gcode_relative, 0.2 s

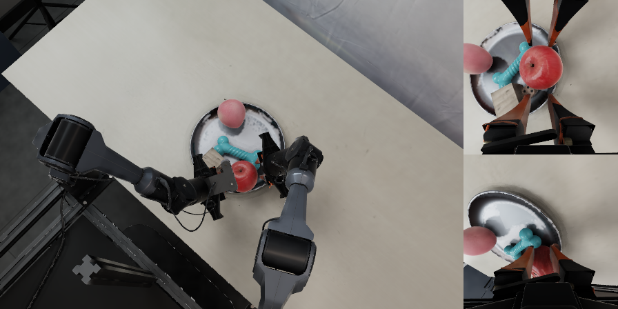R 320 -46 56, -13 34 -93, -48 -85 -24, 31. L 218 13 50, 50 -6 -86, -48 -85 -22, 31. Camera 37 -187 1177, 22 19 -96, 66 -75 0

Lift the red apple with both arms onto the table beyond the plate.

T1 G91 G1 X-6.7 Y4.4 Z-1.7 A0.0 B0.0 C0.0 S30.8
T2 G91 G1 X6.8 Y-4.3 Z-1.4 A0.0 B0.0 C0.0 S31.2
